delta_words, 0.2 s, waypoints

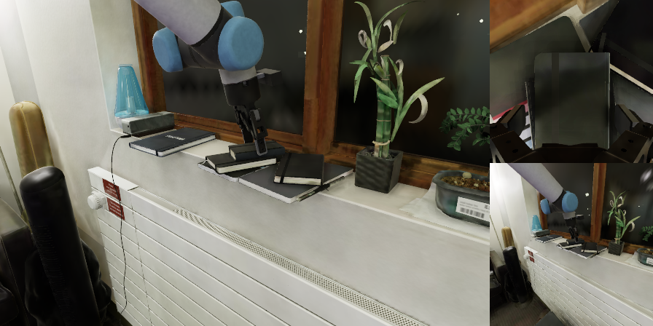R 19 222 723, 20 98 7, 31 0 -95, 85. Camera 271, -1 34 94, 100 2 0

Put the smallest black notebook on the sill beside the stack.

R right 0 tipaway 0 close 40
